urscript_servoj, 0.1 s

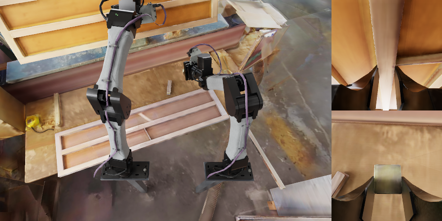R joints 14 119 69 21 -9 -4, 525 -70 72, 81 37 -46, 41 -91 -2, 40. L joints -10 112 134 -51 -26 77, 517 248 412, 85 30 -44, -42 -13 -90, 24. Camera -157 48 856, 48 0 -88, 1 -100 0
servoj([0.2470, 2.0685, 1.2055, 0.3701, -0.1563, -0.0665]) # right
rq_move(137) # right
servoj([-0.1734, 1.9581, 2.3413, -0.8918, -0.4597, 1.3402]) # left
rq_move(184) # left

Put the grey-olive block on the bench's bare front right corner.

servoj([0.1583, 1.9889, 1.1405, 0.3931, -0.2270, -0.1047]) # right
rq_move(255) # right
rq_move(255) # left
